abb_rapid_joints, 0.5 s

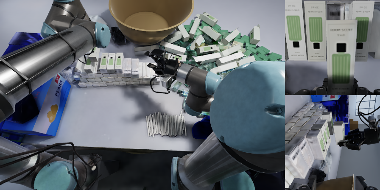R joints 83 -74 139 -217 -33 66, 500 -6 238, 59 76 -27, 17 20 96, 67. L joints 74 -77 100 -128 -86 -17, 637 282 199, 26 1 -97, -3 100 0, 38. Camera 76 1 750, 42 3 -91, 3 -100 -2
T_ROB_R: MoveAbsJ [82.5,-73.7,139.5,-217.0,-33.4,66.1], vmax, fine, tool0;
T_ROB_R: g_MoveTo 67.3;
T_ROB_L: MoveAbsJ [74.4,-76.7,100.1,-127.6,-85.7,-16.7], vmax, fine, tool0;
T_ROB_L: g_MoveTo 38.5;

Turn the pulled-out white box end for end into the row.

T_ROB_R: g_MoveTo 67.9;
T_ROB_L: MoveAbsJ [73.3,-77.6,101.0,-126.9,-83.6,-25.3], vmax, fine, tool0;
T_ROB_L: g_MoveTo 0.0;
